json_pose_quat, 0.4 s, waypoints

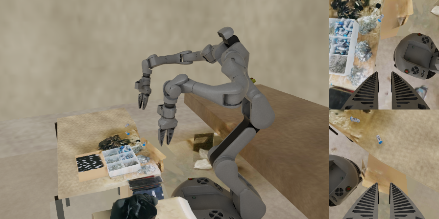R 517 -402 103, 16 9 -98, 68 -73 5, 30. L 409 265 125, 9 -18 -98, -93 -37 -2, 34. Base. Camera 558 1714 855, -10 -93 -34, -99 10 0
{"right": {"position": [0.517, -0.402, 0.103], "rotation": [0.010, -0.927, -0.365, -0.092], "gripper": 0.030}, "left": {"position": [0.409, 0.265, 0.125], "rotation": [0.049, 0.825, -0.557, 0.086], "gripper": 0.034}, "base": [0.000, 0.000, 0.000]}

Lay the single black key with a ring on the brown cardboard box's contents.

{"left": {"rotation": [0.049, 0.824, -0.558, 0.087], "gripper": 0.035}, "base": [0.016, 0.010, -0.010]}
